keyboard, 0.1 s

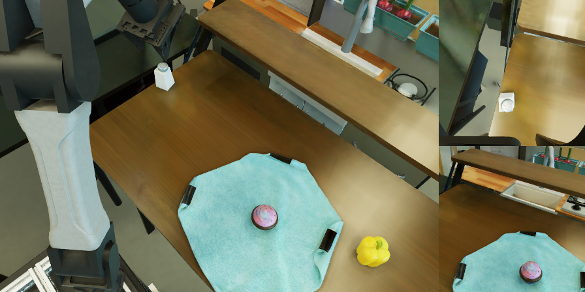R -146 480 567, 22 91 36, 85 1 -53, 64. Camera 619, 0 83 55, 100 0 0

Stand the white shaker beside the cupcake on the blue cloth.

> a1 f5 w4
